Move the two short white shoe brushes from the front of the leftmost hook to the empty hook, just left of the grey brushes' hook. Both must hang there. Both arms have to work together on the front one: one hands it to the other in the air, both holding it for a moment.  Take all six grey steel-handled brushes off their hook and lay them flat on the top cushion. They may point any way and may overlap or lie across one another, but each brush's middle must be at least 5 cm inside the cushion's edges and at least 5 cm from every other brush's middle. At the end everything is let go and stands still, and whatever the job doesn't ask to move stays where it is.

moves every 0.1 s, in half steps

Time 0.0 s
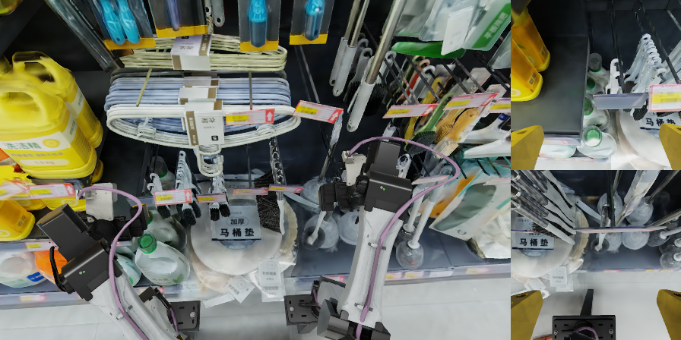C555 R558664345498588547600499506094 L418662336491555583599501510094

R469510498504488499500
R438520495506476497500
R390534490510456498494
R365540486514448501494
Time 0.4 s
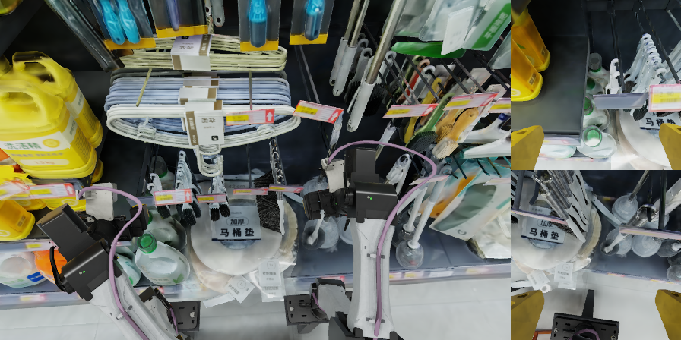C555 R545668343489588547596498527090 L418662336491555583599501510094

R348548489516444507492
R340552495514444510495
R330554503516452511493
R320556507517460513495
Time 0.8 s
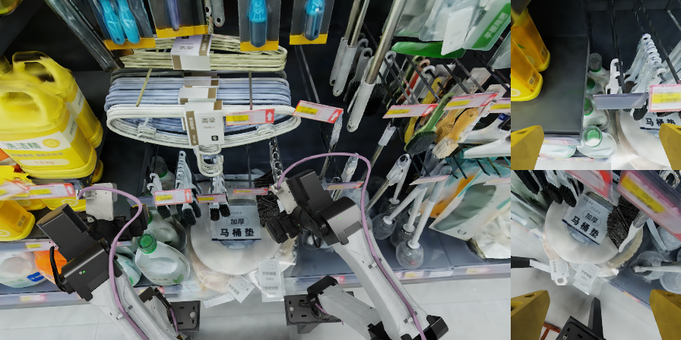C555 R517680337468586541578499563081 L418662336491555583599501510094

R313554512523474516493
R310550519528484519495
R306544528537498526493
R303534536545506532495
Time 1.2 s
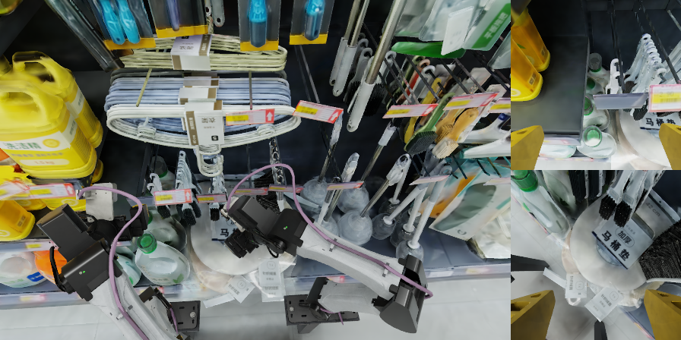C555 R488694334460582540565494576073 L418662336491555583599501510094

R302520551553520543493
R302504561559528554495
R320504562557536557493
R338506556553538557500
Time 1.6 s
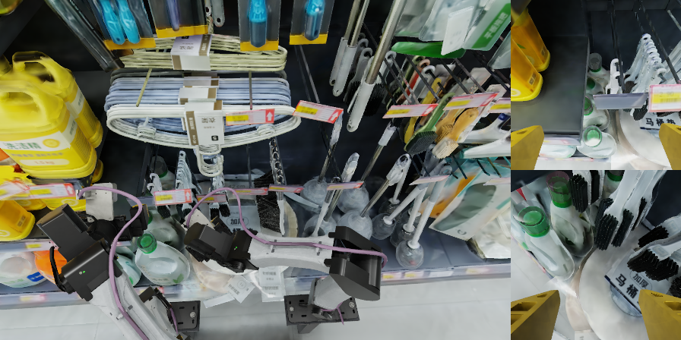C555 R459706339453565560570486570064 L418662336491555583599501510094

R352480560551546576494
R361454564550552595500
R385482548538540574495
R405522528523526547500
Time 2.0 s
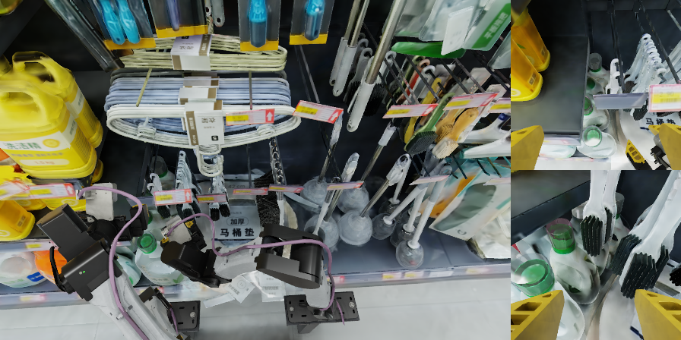C555 R439715345451540578583492556057 L418662336491555583599501510094

R442510515513514528500
R469492510508510519500
R485468509507508517500
R487466506505508515500
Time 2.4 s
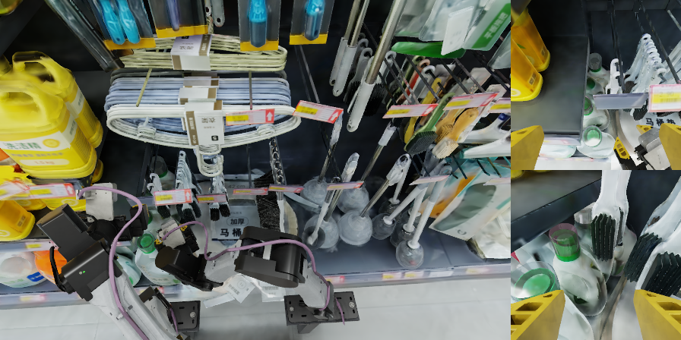C555 R435718346452535580585495553057 L418662336491555583599501510094

R491472506504506511500
R492478503504504509500
R494484501503504508500
R496490501
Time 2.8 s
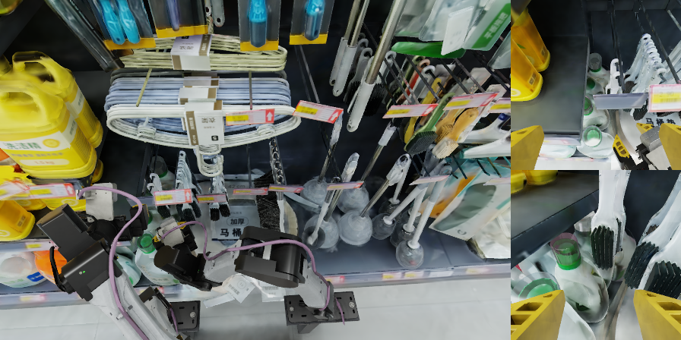C555 R434715347452531582586498551057 L418662336491555583599501510094

R496494501
hold
R500506500
R502506500
R502506500
R502506500
R502506500
R502506500
R502506500
R502506500
R491512518504508501500
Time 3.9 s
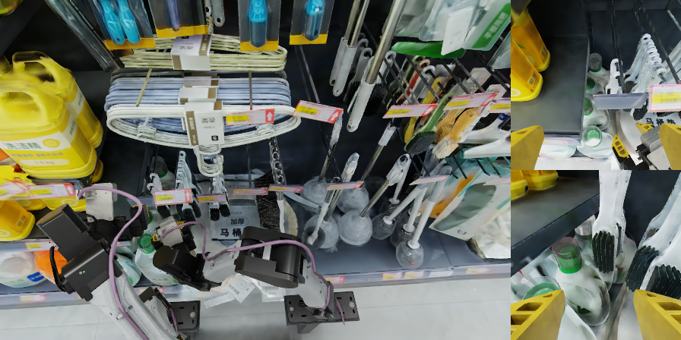C555 R433714347452530583586499550057 L418662336491555583599501510094

R482518536509516504500
R473530552513524506500
R470532560515526505500
R475522566513526506495
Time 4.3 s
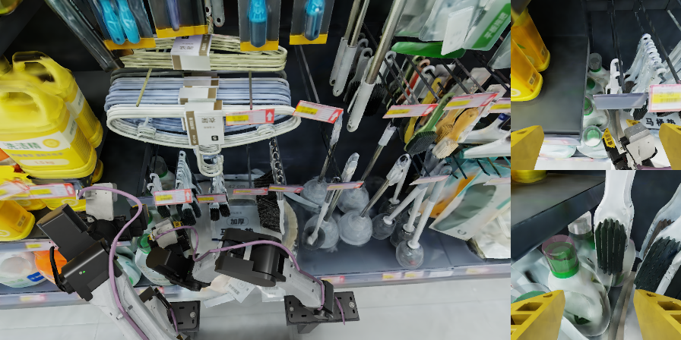C555 R428722352459526588590497543056 L418662336491555583599501510094

R480514567511524504495
R489506563506522499500
R497504560503522495500
R496502558501518496500
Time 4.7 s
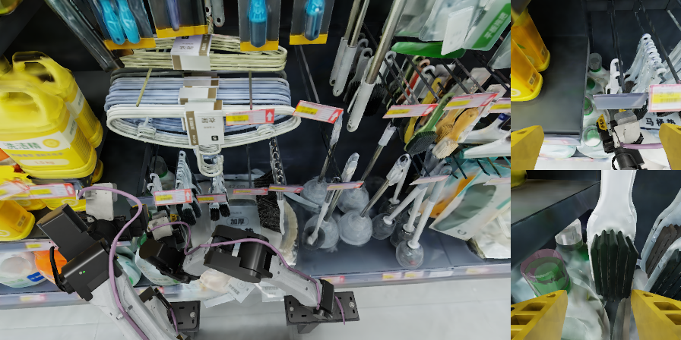C555 R424724361468522592594499533052 L418662336491555583599501510094

R494502558502516498500
R499504541501512496500
R504506524499508496500
R508506511499504494500
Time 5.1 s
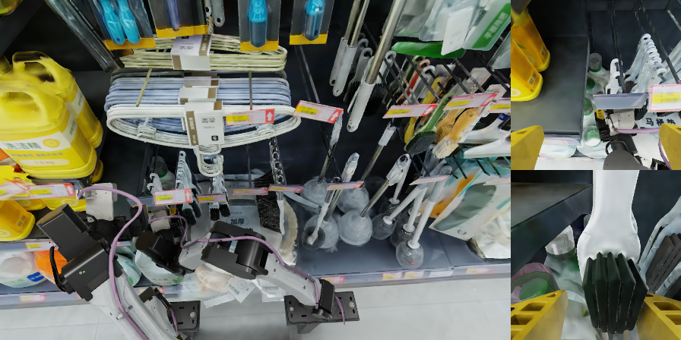C555 R423724367473521594596499528052 L418662336491555583599501510094

R505504507
R505502507
R503502508
R503502508
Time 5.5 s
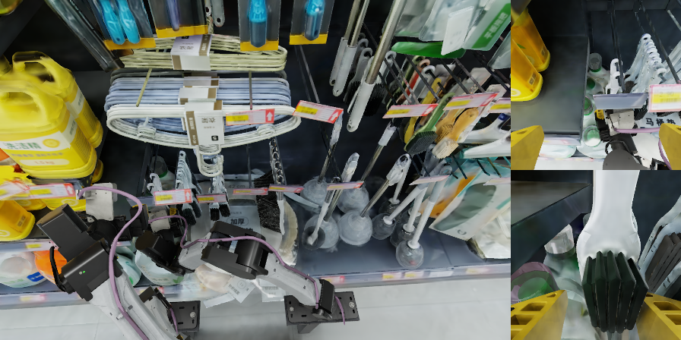C555 R423724367473522594596498528052 L418662336491555583599501510094

R503502506
R505502505
R503502504
hold
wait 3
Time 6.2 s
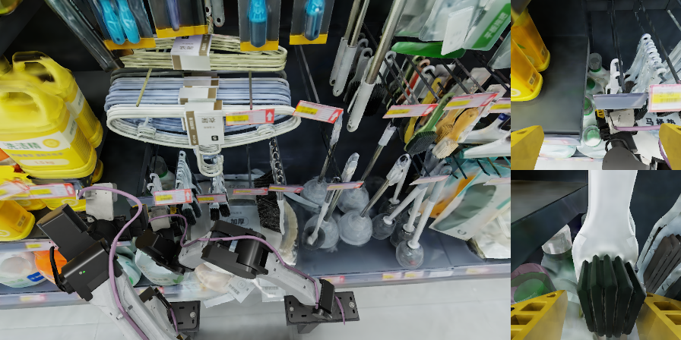C555 R423724367474522594596497527052 L418662336491555583599501510094

R502502500500500500460
R502502500500500500460
R500502498500500500467
R500502498500500500472
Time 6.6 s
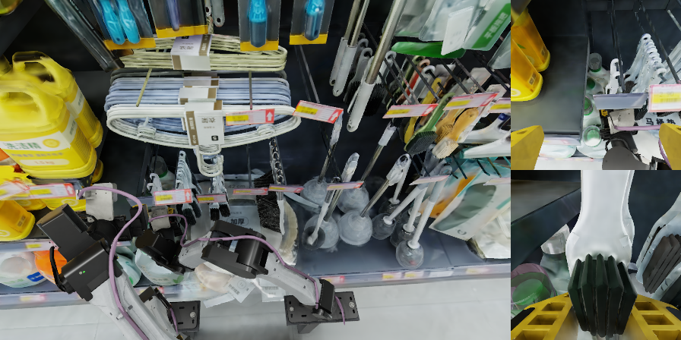C555 R424724368474522594596497527029 L418662336491555583599501510094

R500502498500500500471
R500502498500500500471
R518506489494514491490
R535512479489528482490
R530508464481524485490
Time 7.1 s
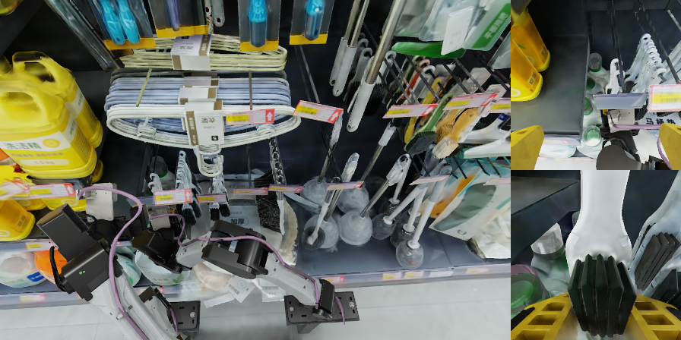C555 R426724368482525595598495520029 L418662336491555583599501510094

R519504450478514490490
R513500439474504493490
R512498433473498495490
R510494431473494495490
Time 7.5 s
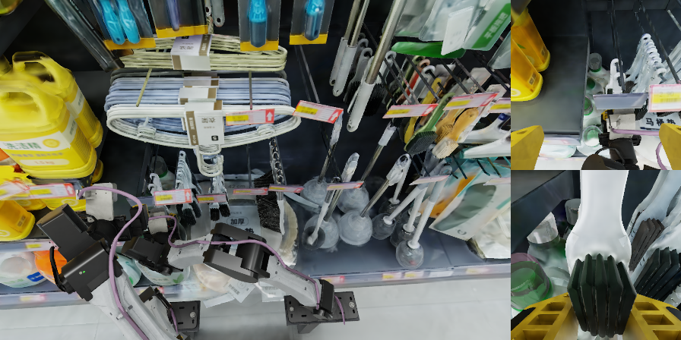C555 R427723363488532594599495515029 L418662336491555583599501510094

R505490436473490497490
R499486439474488501490
R491482443474486503490
R486474444481476508490
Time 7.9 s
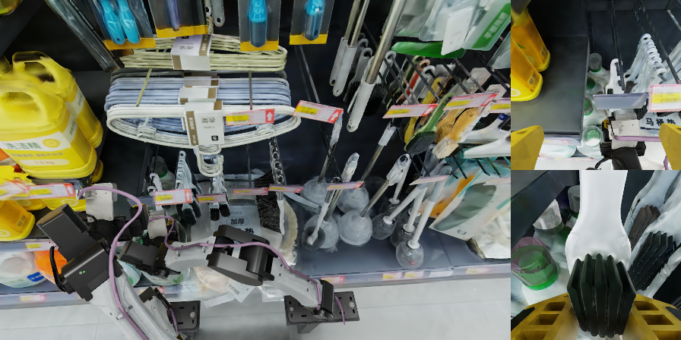C555 R427723356486542590598495518029 L418662336491555583599501510094

R480464445486468511490
R466452439493454520490
R448440436497442527490
R469464443498448521490
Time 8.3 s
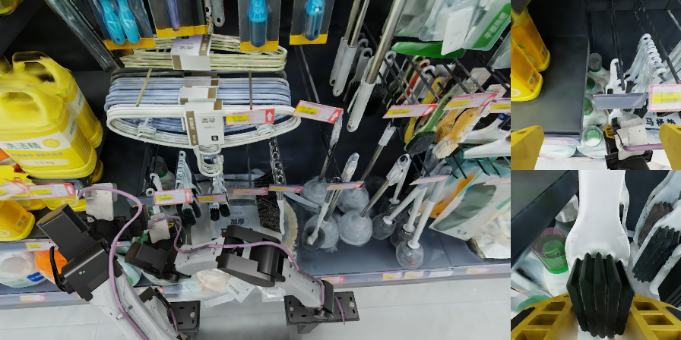C555 R427721351470544584594501533029 L418662336491555583599501510094

R495488448496458509490
R499490460497472505490
R494488467497480505490
R480466479498486511490
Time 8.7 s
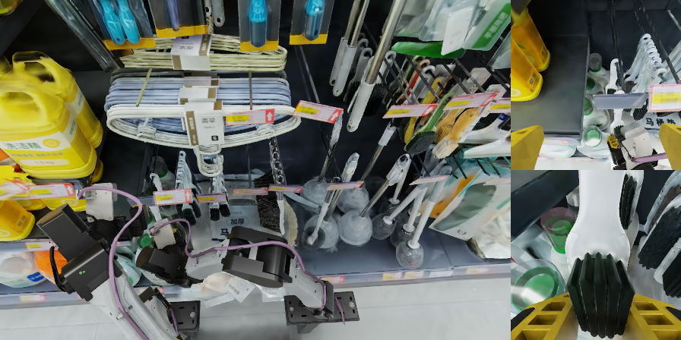C555 R429724346462547579590500544029 L418662336491555583599501510094

R481458483501490514490
R483458485500492512490
R485458486500492512490
R488462488500494512490
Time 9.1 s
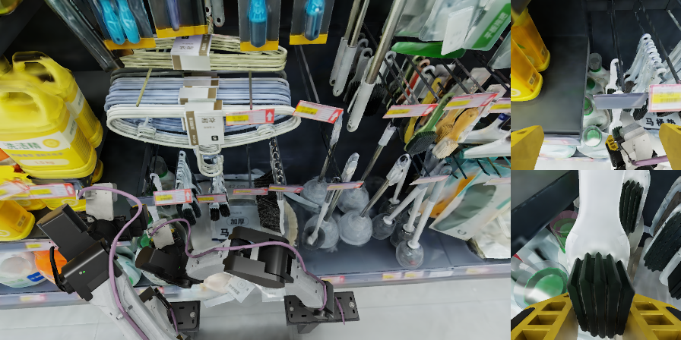C555 R427722345458546578589502546029 L418662336491555583599501510094

R491472494499496508490
R495488497
hold
R502506500
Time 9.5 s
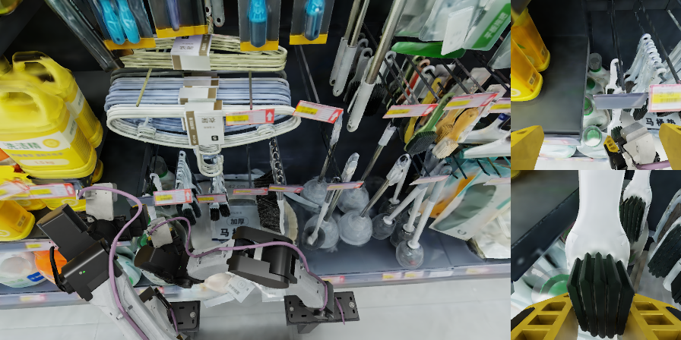C555 R426718345455545578588506547029 L418662336491555583599501510094

R502506500
R502506500
R502506500
R502506500
R502506500
R502506500
R502506500
R500504500
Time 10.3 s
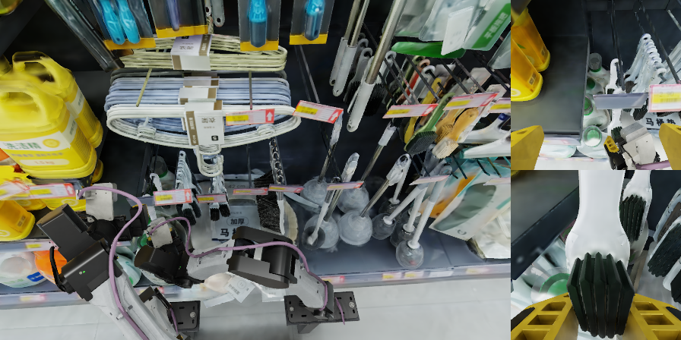C555 R426719344456545577588505547029 L418662336491555583599501510094

hold
R496510509509500506490
R491518518516500511490
R492536524520500511490
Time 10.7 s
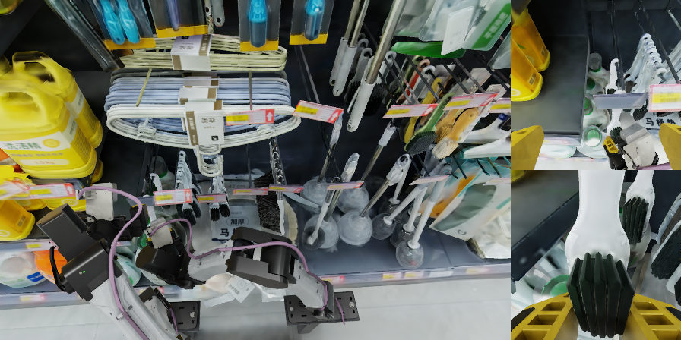C555 R426720345453541578587506549029 L418662336491555583599501510094

R497554527522502508490
R509548525522494510490
R516534521523486516490
R550506505526476522490
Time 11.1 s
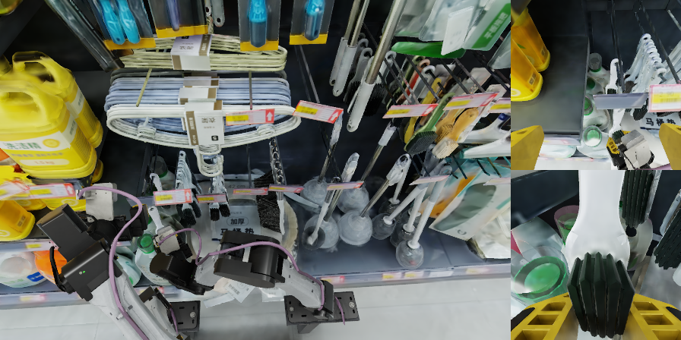C555 R429730346449535579584501554029 L418662336491555583599501510094

R570484485527468526490
R592478459521456514490
R591462443514448508490
R572442438491428496490
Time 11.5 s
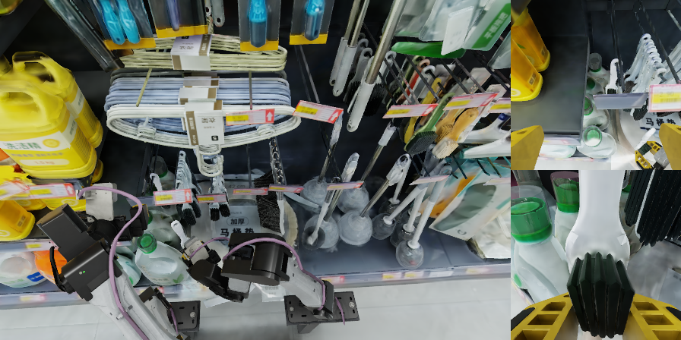C555 R449737339436536568571494570029 L418662336491555583599501510094

R557438435468412480490
R552414438463406485490
R562414426463404488490
R583426401468402494490 L537496503508520501500
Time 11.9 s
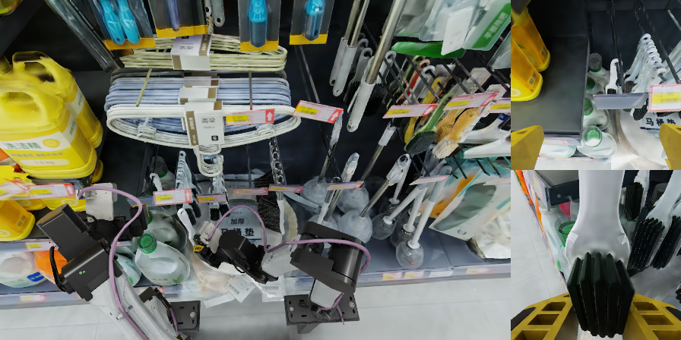C555 R459715336416540537542503591029 L418662336491555583599501510094

R599434384471400495490 L574490507518538501500
R608416382479406508490 L633486502530570498492
R611394386488414521490 L670478495540594497492
R617384373489418530490 L689472479545614492489
